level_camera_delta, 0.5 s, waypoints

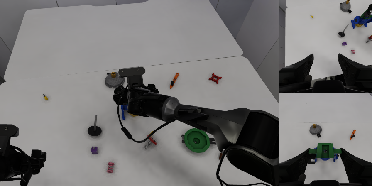R -19 556 425, -10 72 69, 99 -1 15, 84. L -295 514 177, 0 87 50, 100 0 -1, 72. Camera 688, 0 80 60, 100 0 0

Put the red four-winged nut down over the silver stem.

R500497501500500500515 L500500500500500500501
